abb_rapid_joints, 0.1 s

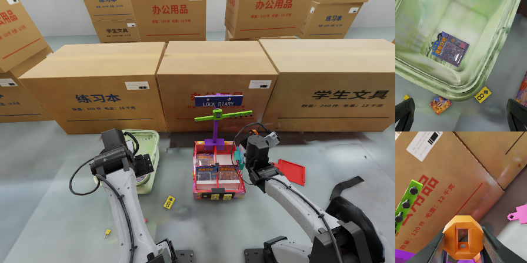R joints 16 74 49 10 31 53, 413 -170 271, 94 -26 -21, -33 -64 -70, 35. L joints 25 73 87 -78 1 2, 247 313 273, 42 17 -89, 38 -92 0, 95. Camera -71 69 822, 68 1 -73, -1 -100 -2
T_ROB_R: MoveAbsJ [16.2,73.8,49.2,10.4,30.7,52.8], vmax, fine, tool0;
T_ROB_R: g_MoveTo 35.3;
T_ROB_L: MoveAbsJ [25.0,72.6,87.4,-78.1,0.9,2.2], vmax, fine, tool0;
T_ROB_L: g_MoveTo 95.4;

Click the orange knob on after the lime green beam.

T_ROB_R: MoveAbsJ [23.8,71.8,48.8,17.4,40.1,61.1], vmax, fine, tool0;
T_ROB_R: g_MoveTo 23.8;
T_ROB_L: g_MoveTo 95.9;
